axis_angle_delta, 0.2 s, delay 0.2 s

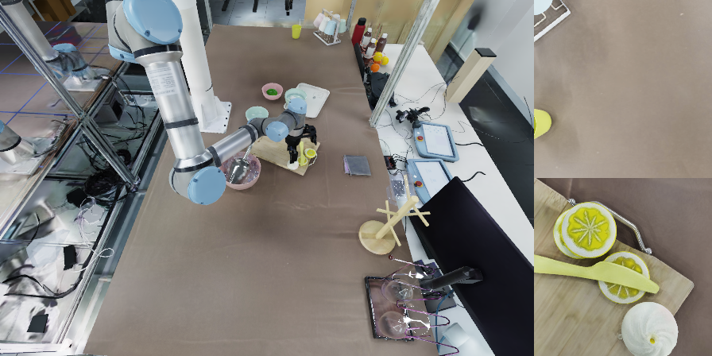R 490 -353 82, 0 0 -100, 16 -99 0, 80. L 469 805 271, 11 4 -99, -20 -98 -6, 88. Camera 408 -1129 1009, -2 57 -82, 100 5 1

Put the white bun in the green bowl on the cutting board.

right position: -0.2 -1.9 0.2; rotation: -0.11 -0.03 0.99 0.6
